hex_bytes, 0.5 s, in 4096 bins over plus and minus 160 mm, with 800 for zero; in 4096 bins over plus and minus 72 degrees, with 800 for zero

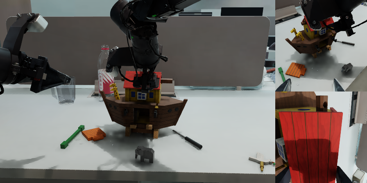R 34 140 646, 11 71 69, 12 -70 70, 53. L -161 101 484, 65 32 68, 72 1 -69, 51. Camera 306, 0 26 96, 100 0 0

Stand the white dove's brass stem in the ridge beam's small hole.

8038057E37FD8028021BC8008008008008008006E6
